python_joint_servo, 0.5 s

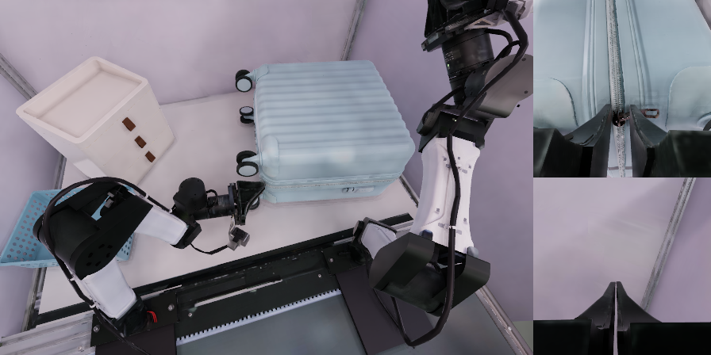R joints -40 53 57 44 -37 12, 268 -393 543, 79 12 60, -9 -95 30, 0. L joints -47 109 29 72 47 95, 213 -74 126, -8 -99 -8, 1 8 -100, 13. Camera -116 3 720, 51 -15 -85, -27 -96 0
right.servo_j([-0.703, 0.929, 1.001, 0.773, -0.647, 0.207])
right.gripper.move(0.000)
left.servo_j([-0.818, 1.895, 0.514, 1.264, 0.819, 1.650])
left.gripper.move(0.013)

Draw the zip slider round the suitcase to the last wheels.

right.servo_j([-0.683, 0.983, 1.034, 0.522, -0.632, 0.118])
left.servo_j([-0.837, 1.896, 0.516, 1.269, 0.767, 1.623])
left.gripper.move(0.000)
